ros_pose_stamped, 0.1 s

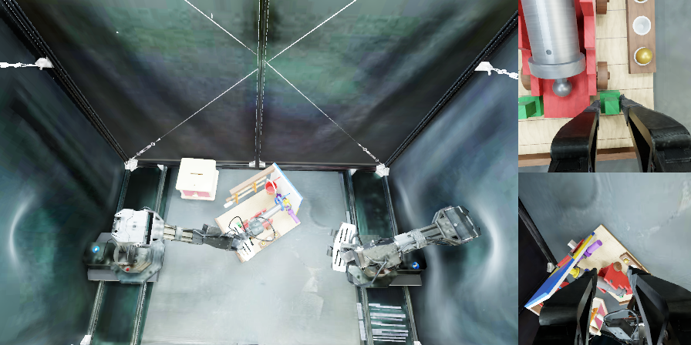R 35 -258 233, 42 11 -90, -89 22 -39, 30. L 68 31 36, 23 -34 -91, -82 -57 1, 18. Camera -209 9 1248, 44 -1 -90, 2 -100 2
right_pose: {position: {x: 0.0346, y: -0.2580, z: 0.2330}, orientation: {x: -0.617, y: 0.754, z: -0.091, w: 0.204}}
right_gripper: {position: 0.0304}
left_pose: {position: {x: 0.0680, y: 0.0309, z: 0.0362}, orientation: {x: 0.867, y: -0.450, z: 0.186, w: 0.101}}
left_gripper: {position: 0.0182}

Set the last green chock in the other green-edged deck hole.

right_pose: {position: {x: 0.0346, y: -0.2581, z: 0.2328}, orientation: {x: -0.617, y: 0.755, z: -0.092, w: 0.204}}
right_gripper: {position: 0.0310}
left_pose: {position: {x: 0.0679, y: 0.0299, z: 0.0397}, orientation: {x: 0.867, y: -0.449, z: 0.188, w: 0.105}}
left_gripper: {position: 0.0272}
